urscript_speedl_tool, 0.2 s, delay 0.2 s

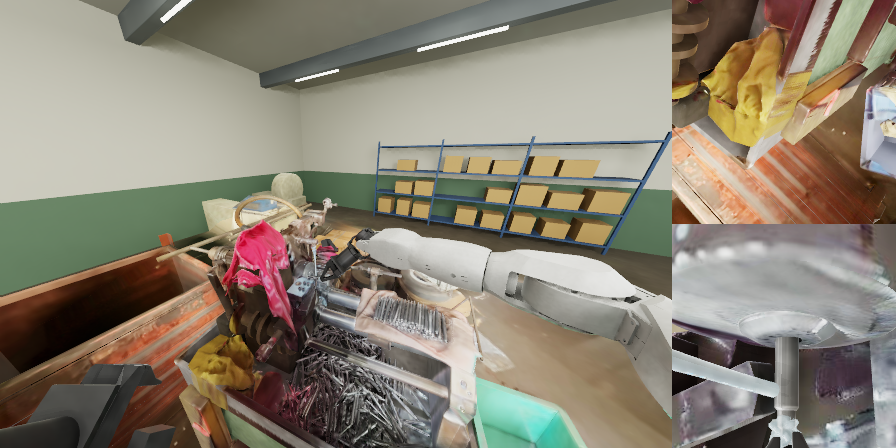R -44 414 561, -73 69 -4, 34 41 84, 5. L -257 324 129, 1 83 55, 0 55 -83, 89. Base. Camera 487, 0 35 94, 100 0 0

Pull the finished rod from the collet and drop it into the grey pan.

speedl(in_tool([-0.093, -0.006, -0.068, 0.03, -0.01, 0.01]), a=5) # right
rq_move(255) # right
speedl(in_tool([0.000, 0.000, 0.000, 0.00, 0.00, 0.00]), a=5) # left
rq_move(2) # left
set_base([0.000, 0.000, 0.00])
